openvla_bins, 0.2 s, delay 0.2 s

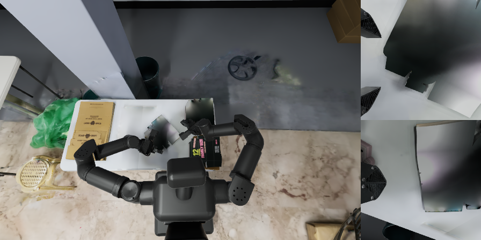R 13 14 1290, -44 -16 88, -47 -80 -38, 0. L -185 235 1249, 18 30 94, 92 28 -26, 82. Camera 1314, 0 -33 -94

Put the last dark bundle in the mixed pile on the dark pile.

118 127 133 128 127 127 0 124 125 130 128 127 126 193
